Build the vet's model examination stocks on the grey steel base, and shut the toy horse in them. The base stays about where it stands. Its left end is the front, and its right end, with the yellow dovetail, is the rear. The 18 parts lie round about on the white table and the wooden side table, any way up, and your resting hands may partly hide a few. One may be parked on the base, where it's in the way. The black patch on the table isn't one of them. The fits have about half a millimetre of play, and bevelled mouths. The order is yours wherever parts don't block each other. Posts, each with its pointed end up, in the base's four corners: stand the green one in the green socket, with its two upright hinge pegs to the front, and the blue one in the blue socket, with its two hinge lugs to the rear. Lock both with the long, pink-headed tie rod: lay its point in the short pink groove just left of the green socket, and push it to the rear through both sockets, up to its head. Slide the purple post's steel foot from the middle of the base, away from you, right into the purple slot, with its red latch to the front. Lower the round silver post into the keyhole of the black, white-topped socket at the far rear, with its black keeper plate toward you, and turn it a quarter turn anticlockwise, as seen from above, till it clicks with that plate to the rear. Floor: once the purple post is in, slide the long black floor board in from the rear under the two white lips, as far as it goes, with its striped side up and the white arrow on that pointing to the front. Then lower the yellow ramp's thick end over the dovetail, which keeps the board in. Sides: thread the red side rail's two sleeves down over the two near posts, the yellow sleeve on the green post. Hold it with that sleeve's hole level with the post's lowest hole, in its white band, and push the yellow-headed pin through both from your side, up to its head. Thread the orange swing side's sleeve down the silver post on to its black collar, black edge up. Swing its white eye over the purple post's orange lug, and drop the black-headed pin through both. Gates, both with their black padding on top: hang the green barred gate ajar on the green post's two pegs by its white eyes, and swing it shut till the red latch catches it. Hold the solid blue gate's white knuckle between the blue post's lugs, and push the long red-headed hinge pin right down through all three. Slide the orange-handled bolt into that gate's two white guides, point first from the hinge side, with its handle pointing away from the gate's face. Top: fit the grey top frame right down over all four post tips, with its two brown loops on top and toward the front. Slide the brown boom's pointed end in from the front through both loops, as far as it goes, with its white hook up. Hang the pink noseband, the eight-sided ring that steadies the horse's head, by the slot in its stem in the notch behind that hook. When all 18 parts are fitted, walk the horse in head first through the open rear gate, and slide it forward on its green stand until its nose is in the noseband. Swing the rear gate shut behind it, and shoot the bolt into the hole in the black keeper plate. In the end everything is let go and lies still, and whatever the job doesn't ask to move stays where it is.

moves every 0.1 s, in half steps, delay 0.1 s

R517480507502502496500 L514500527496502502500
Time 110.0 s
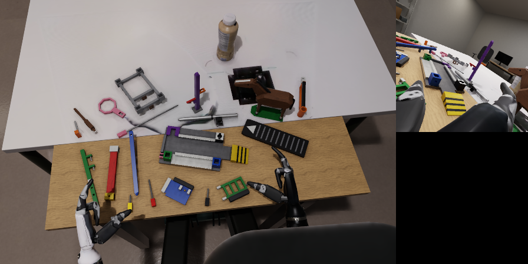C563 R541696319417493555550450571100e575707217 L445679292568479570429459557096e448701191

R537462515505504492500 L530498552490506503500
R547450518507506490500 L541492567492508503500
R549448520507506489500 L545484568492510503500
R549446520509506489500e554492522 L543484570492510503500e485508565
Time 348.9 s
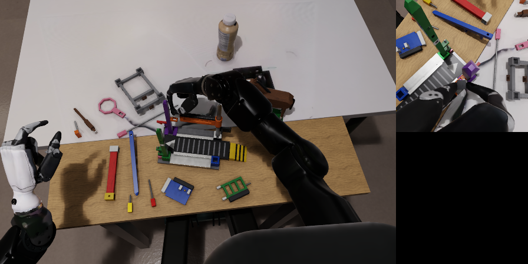C563 R482682353465589471435500576011e551648301 L423638316553501585447423534026e390658219

R500488502
R500488502
R500488502
R500488502
R498490500
R498494500
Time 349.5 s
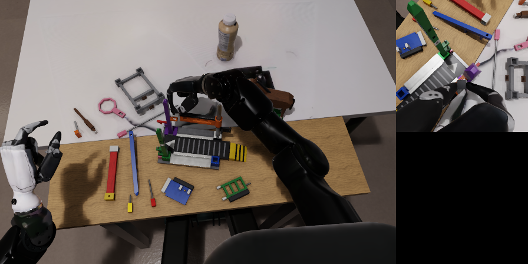C563 R482681353465589471435499576011e551648301 L423638316553501585447423534026e390658219

hold
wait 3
R502496500
R502494500
R502494500
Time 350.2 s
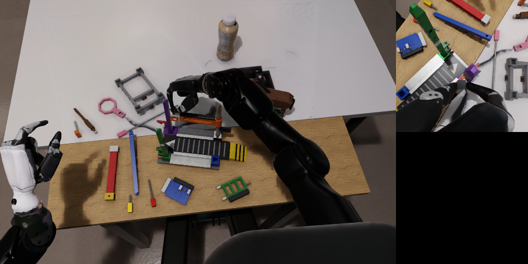C563 R482680353465589471435499576011e552647301 L423638316553501585447423534026e390658219

hold
hold
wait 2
R500500496498500500493
R500502494494500500493
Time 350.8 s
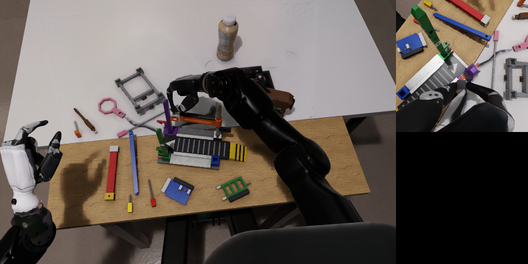C563 R482680353464588470435500576011e552647301 L423638316553501585447423534026e390658219

R501502492490500501493
R500502494490500501493
R502504496494500500493
R500506498
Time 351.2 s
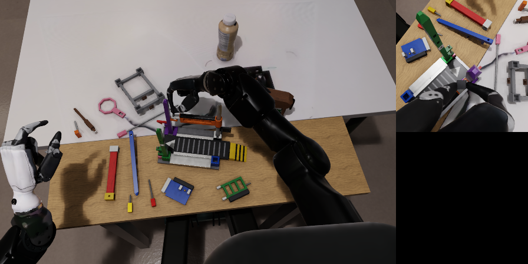C563 R482679352463586466435502576011e551646302 L423638316553501585447423534026e390658219

R502506498
R502506498
R502506498
R502506498
R502504498
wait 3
R500504500
R500506502
R500508502
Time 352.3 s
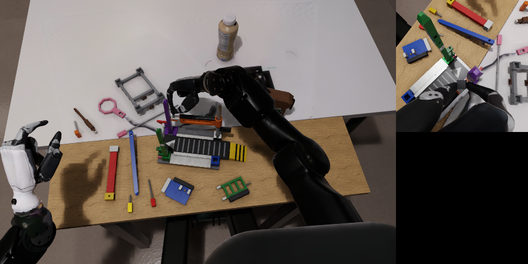C563 R482680351463586465435503576011e551647301 L423638316553501585447423534026e390658219

R500510502
R502510500
R502510502
R502514504
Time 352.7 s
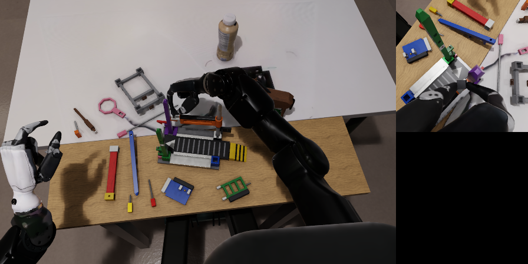C563 R482681351463586465435504576011e551647301 L423638316553501585447423534026e390658219

R502514504
R502512502
R502514502
R500516504
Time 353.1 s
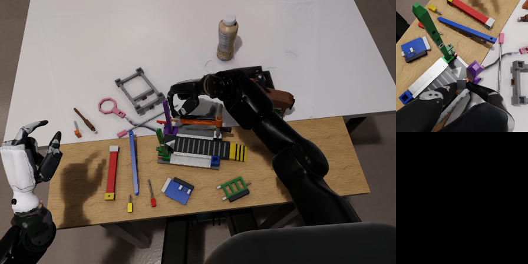C563 R482683351463586465435503576011e551648301 L423638316553501585447423534026e390658219

R500514502
R500514502
R502516502
R502512502
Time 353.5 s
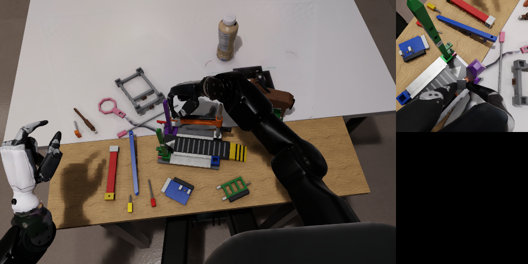C563 R482685351463586465435503576011e551649301 L423638316553501585447423534026e390658219

R502508502
R502506502
R504504504
R504504502
R504504502
R502504502
R502504502
R504504502
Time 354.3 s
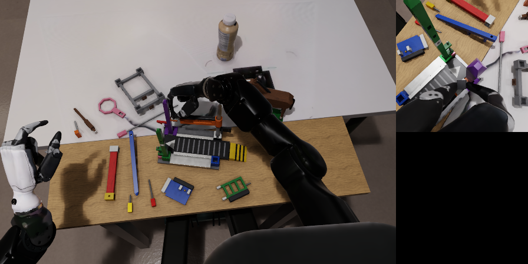C563 R481686352463586465435502576011e550649300 L423638316553501585447423534026e390658219

hold
hold
R500502500500500498525
R500502500500500498525
R502500500500500500515
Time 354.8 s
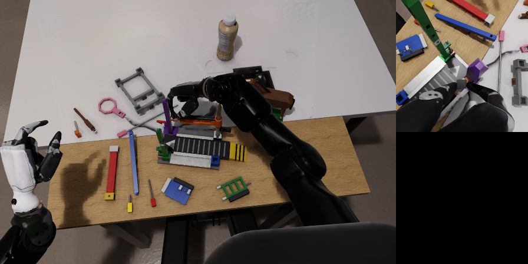C563 R482687352464587466435503576023e550649300 L423638316553501585447423534026e390658219

R496494498500500502505
R496494498
R496496498
R498496500
